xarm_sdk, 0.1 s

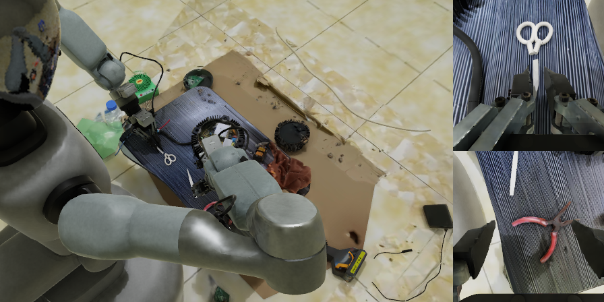R 321 -131 130, 12 35 -93, 95 -32 0, 75. L 326 145 11, 2 -71 -71, -100 -3 0, 14. Camera -34 -574 1187, 37 40 -84, 73 -68 0
right.set_servo_cartesian([320.9, -131.5, 130.1, 180.0, -21.6, 71.4])
right.set_gripper_position(690)
left.set_servo_cartesian([325.8, 144.5, 11.0, 179.7, -44.9, -88.2])
left.set_gripper_position(126)

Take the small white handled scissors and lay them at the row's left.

right.set_gripper_position(693)
left.set_servo_cartesian([326.0, 144.8, 11.0, 179.8, -44.8, -88.2])
left.set_gripper_position(162)
